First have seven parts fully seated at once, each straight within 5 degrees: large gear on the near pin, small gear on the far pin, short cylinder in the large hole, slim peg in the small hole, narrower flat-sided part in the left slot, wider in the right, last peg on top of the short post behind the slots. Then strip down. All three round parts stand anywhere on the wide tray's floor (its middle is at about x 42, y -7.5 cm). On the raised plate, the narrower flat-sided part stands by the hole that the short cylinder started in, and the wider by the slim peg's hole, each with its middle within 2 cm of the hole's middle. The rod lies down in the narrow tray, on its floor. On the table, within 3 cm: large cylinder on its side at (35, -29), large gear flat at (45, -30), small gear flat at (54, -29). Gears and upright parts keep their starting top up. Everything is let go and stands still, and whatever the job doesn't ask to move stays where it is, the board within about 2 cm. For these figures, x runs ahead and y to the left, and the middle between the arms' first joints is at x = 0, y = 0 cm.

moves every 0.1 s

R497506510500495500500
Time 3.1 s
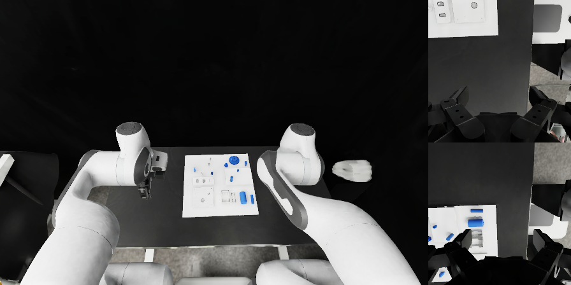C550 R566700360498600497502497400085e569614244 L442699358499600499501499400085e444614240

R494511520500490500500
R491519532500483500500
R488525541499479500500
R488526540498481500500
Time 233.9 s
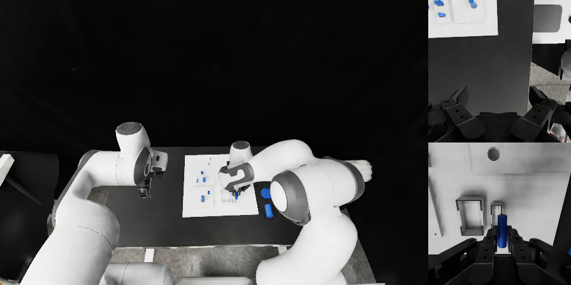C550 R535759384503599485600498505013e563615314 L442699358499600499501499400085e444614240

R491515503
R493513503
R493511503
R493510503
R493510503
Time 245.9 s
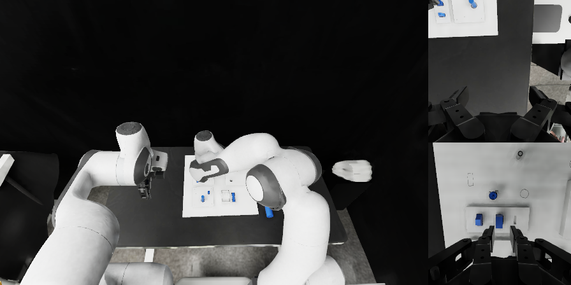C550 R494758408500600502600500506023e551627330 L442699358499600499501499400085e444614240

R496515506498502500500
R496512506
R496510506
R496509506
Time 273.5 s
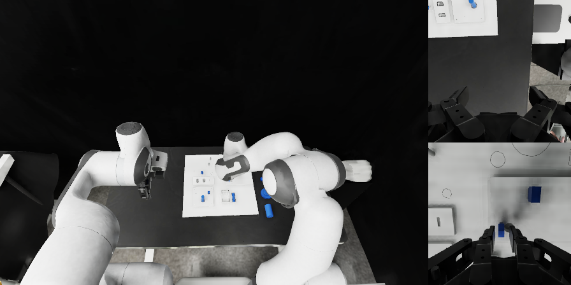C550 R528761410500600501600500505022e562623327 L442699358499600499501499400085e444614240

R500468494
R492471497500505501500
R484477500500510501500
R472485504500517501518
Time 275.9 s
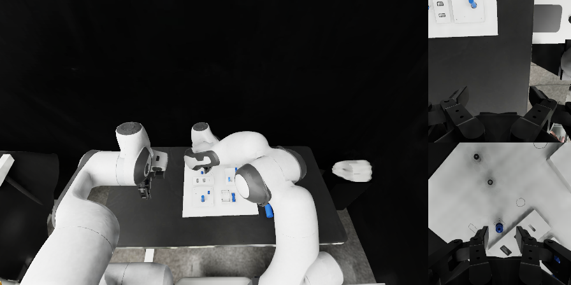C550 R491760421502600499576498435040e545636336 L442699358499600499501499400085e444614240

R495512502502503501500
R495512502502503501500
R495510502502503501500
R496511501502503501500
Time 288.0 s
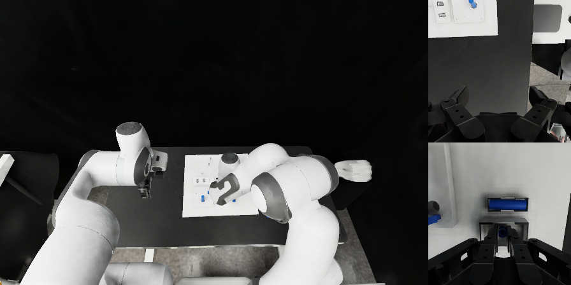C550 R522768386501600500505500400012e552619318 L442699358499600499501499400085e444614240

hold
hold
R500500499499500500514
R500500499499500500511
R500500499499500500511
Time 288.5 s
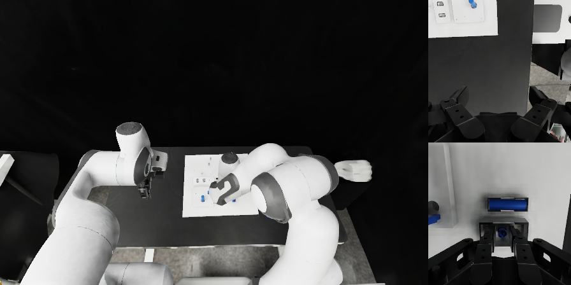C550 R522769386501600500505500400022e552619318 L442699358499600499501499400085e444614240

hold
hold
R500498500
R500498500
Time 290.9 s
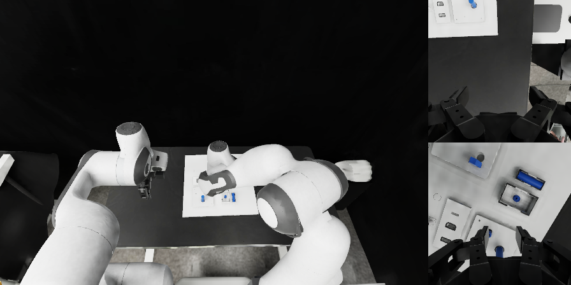C550 R508752388501600500548500413039e553615310 L442699358499600499501499400085e444614240

R476508512500474500500
R477508512500474500500
R481512511500477499500
R485515510500481499500
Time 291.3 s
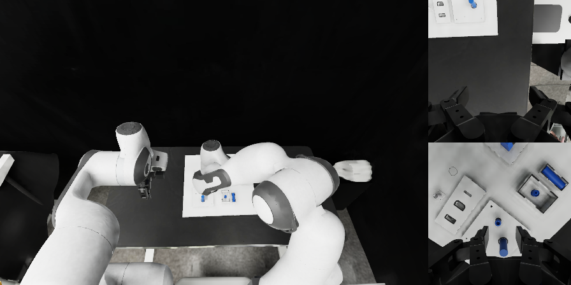C550 R501753389500600500567500426039e551617313 L442699358499600499501499400085e444614240

R492517508500487499500
R496517506500492499500
R499516506500495500500
R500515506501496500500
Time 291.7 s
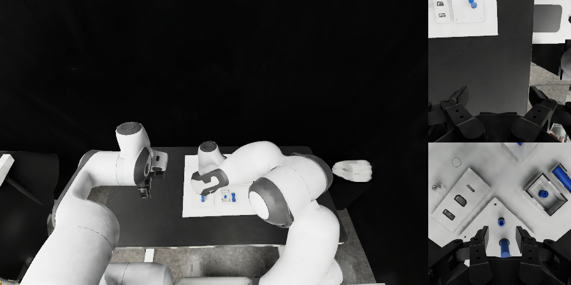C550 R499757390501600499572499431039e550619317 L442699358499600499501499400085e444614240

R500515506501497500500
R501515506502497500500
R501515506502497500500
R501515506502498501500
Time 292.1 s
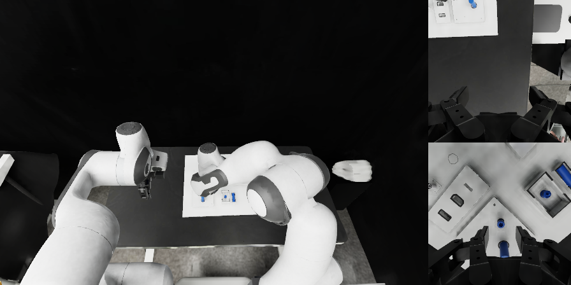C550 R499760389501600498573498431039e549620318 L442699358499600499501499400085e444614240

R501513506502498501500
R502512506503498501500
R503512506503498500500
R503512505503498500500
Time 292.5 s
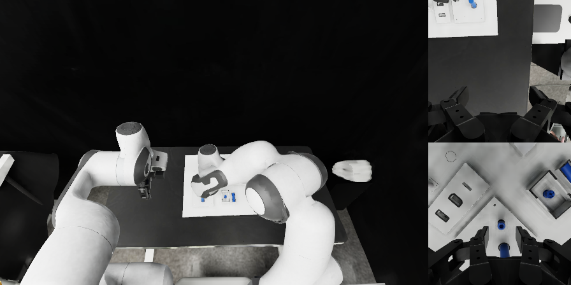C550 R499762389501600498573498432039e549621320 L442699358499600499501499400085e444614240

R504513504
R503511504
R503509504
R502506504
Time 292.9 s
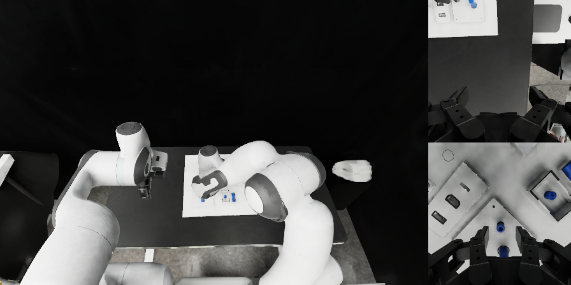C550 R499764389501600498573498432039e548622321 L442699358499600499501499400085e444614240

R502505504
R502504502
R502503500
R501502499
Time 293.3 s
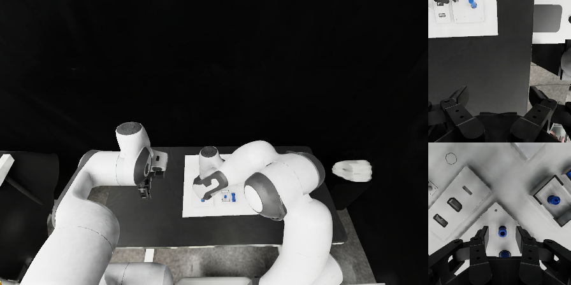C550 R500765391500600500574500433039e548622322 L442699358499600499501499400085e444614240

hold
hold
hold
hold
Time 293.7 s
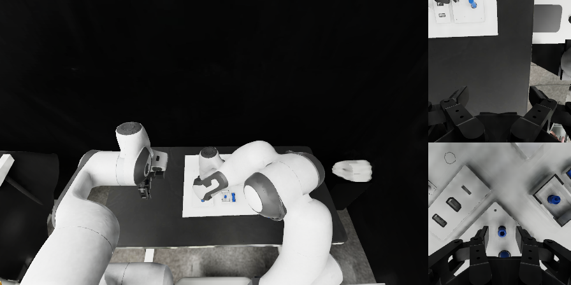C550 R500765390500600500574500433039e548622322 L442699358499600499501499400085e444614240

hold
hold
hold
R501499499500500500461
R500499499500500500461
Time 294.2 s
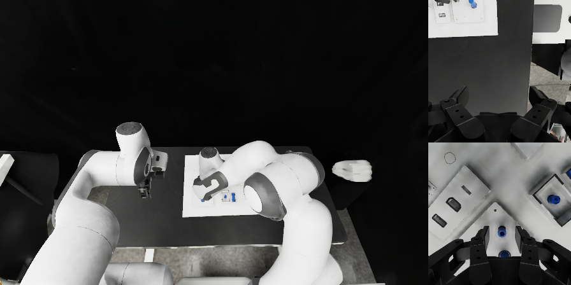C550 R500765390501600500574500433030e548622322 L442699358499600499501499400085e444614240

R500499499500500500463
R500499499500500500478
R500499499500500500489
R500499500500500500489
R500499499500500500489
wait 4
R501496499
R501493499
R501489498
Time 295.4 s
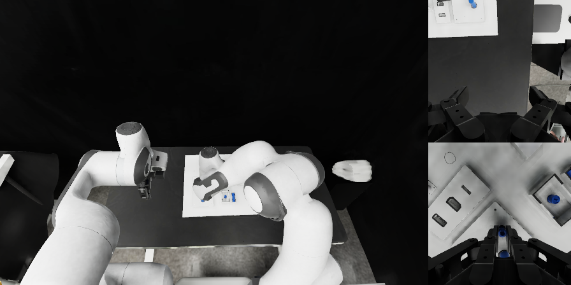C550 R500765390500600500574500433011e548622321 L442699358499600499501499400085e444614240

R501485498
R501482498
R501480498
R501475498
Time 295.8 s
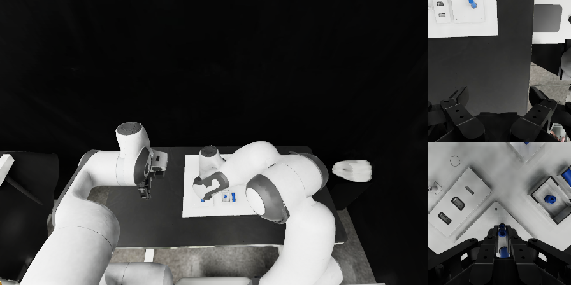C550 R500761391500600502574501433011e549620319 L442699358499600499501499400085e444614240

R501472497
R506476495497494500490
R511481494497489500490
R519488494497481501490
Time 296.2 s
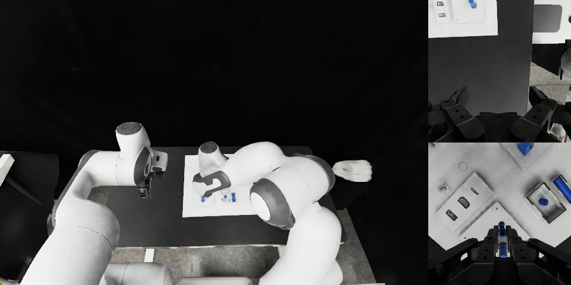C550 R501755391502600503578501437011e551618315 L442699358499600499501499400085e444614240

R525493494497476501490
R528496495496474501490
R528497495497473501490
R526497496497472502490
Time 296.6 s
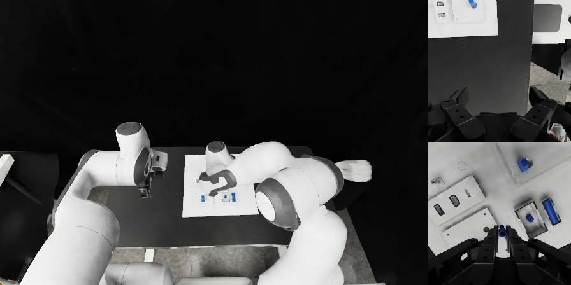C550 R510754391502600502591499459011e554616313 L442699358499600499501499400085e444614240

R524497496497472502490
R523497496498472502490
R522498497498474502490
R516498497499480503490
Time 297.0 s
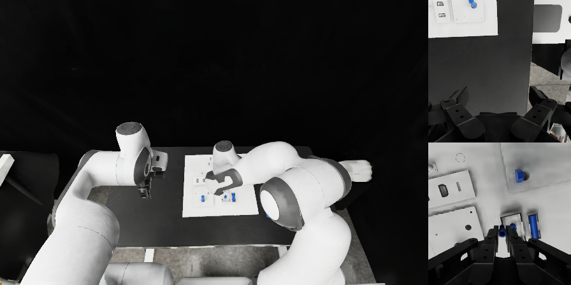C550 R517755391503600501599497485011e557615313 L442699358499600499501499400085e444614240

R512501498499484503490
R508503498499486503490
R506504498499488503490
R504504499499490502490
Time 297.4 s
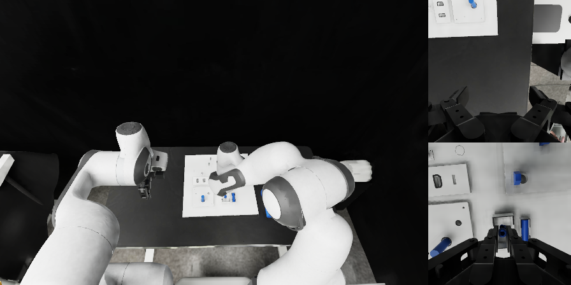C550 R521756390502600501600498498011e558615312 L442699358499600499501499400085e444614240

R503505500499493502490
R502507501499495502490
R501509502500495502490
R501509502500496502490
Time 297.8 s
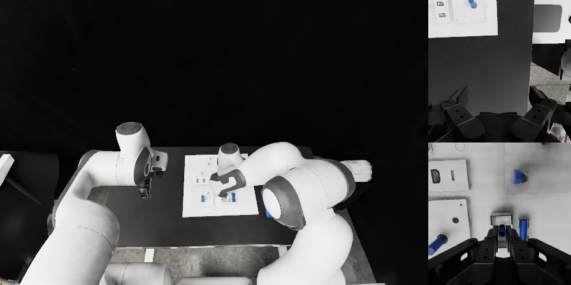C550 R521757389502600501600498501011e558615312 L442699358499600499501499400085e444614240

R500508503499496502490
R501507504499497502490
R500506505499497502490
R500505505499498502490
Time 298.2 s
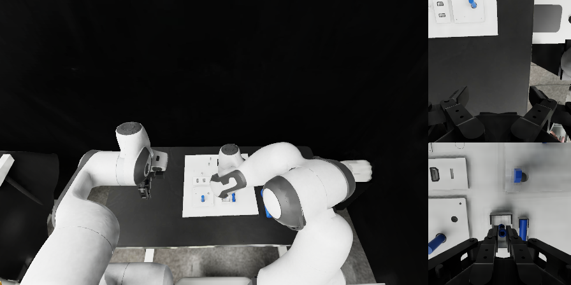C550 R522757389502600501600498502011e558615313 L442699358499600499501499400085e444614240

R499506505
R499505504
R498505504
R497503504
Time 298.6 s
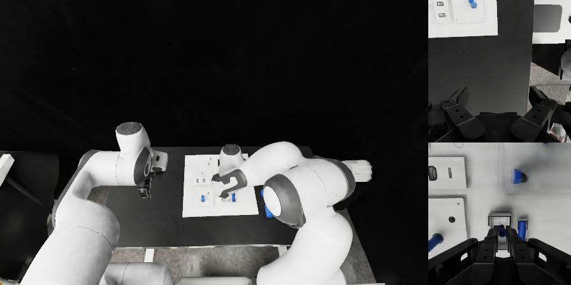C550 R523758389501600501600499504011e559615314 L442699358499600499501499400085e444614240

R496501504
R496499503
R497498501
hold
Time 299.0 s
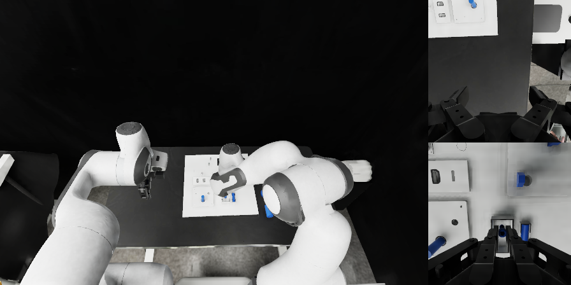C550 R521759391500600501600500504011e559616315 L442699358499600499501499400085e444614240

hold
R501499498
R501499498
R501499498
R501499498
R501499498
R501499498
hold
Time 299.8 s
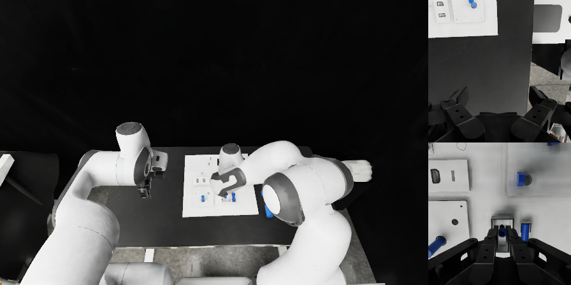C550 R521759390500600500600500504011e559616315 L442699358499600499501499400085e444614240

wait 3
R500502501501500499490
R500506502502500499490
R501509502
R501512502
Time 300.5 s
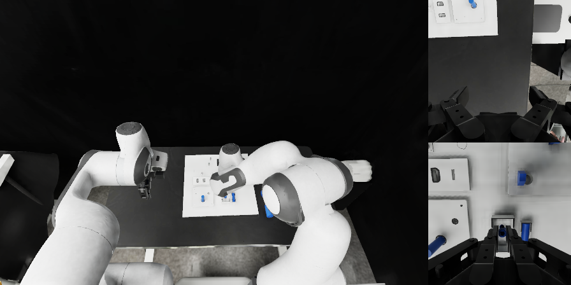C550 R521759390500600500600500504011e558616315 L442699358499600499501499400085e444614240

R501515502
R501516502
R501516502
R501516503
